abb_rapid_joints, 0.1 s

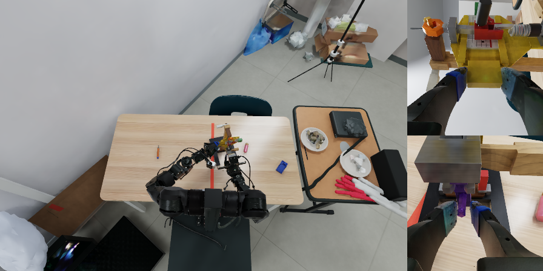R joints 2 17 -31 70 20 -9 6, 354 -95 82, 90 23 -37, 26 -96 2, 13. L joints -28 -32 57 79 48 17 -16, 353 -28 226, 57 -82 0, -2 -2 -100, 34. Camera -160 24 1328, 46 2 -89, 4 -100 0
T_ROB_R: MoveAbsJ [2.2,17.3,-31.1,70.5,20.3,-8.6,6.1], vmax, fine, tool0;
T_ROB_R: g_MoveTo 12.9;
T_ROB_L: MoveAbsJ [-27.6,-32.0,57.3,79.5,47.8,17.0,-15.5], vmax, fine, tool0;
T_ROB_L: g_MoveTo 34.0;

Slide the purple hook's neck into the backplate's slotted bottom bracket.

T_ROB_R: MoveAbsJ [2.7,17.2,-31.1,70.0,20.0,-9.0,5.7], vmax, fine, tool0;
T_ROB_R: g_MoveTo 0.0;
T_ROB_L: MoveAbsJ [-27.4,-32.1,57.6,80.2,48.0,16.3,-15.1], vmax, fine, tool0;
T_ROB_L: g_MoveTo 0.3;
